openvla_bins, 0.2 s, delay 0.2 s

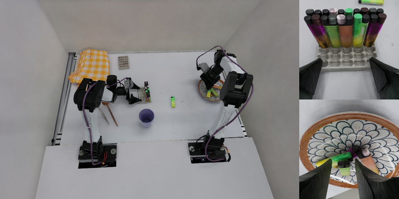R 395 -88 1033, -17 42 89, 70 -59 41, 40. L -69 -39 1025, 97 -4 22, 14 88 -46, 90. Camera 917, 2 -47 -88

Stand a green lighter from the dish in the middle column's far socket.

128 128 128 128 128 128 20 128 128 128 128 128 128 238
